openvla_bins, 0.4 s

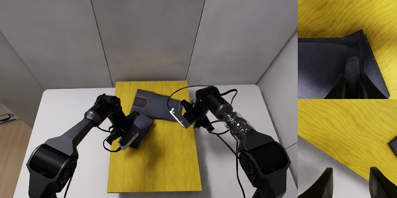R 183 102 879, -5 51 86, -63 -68 37, 33. L -80 153 859, 24 62 75, -66 67 -34, 12. Camera 941, 0 -53 -85

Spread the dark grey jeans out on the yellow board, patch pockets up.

128 128 128 128 128 128 84 128 128 128 128 128 128 0
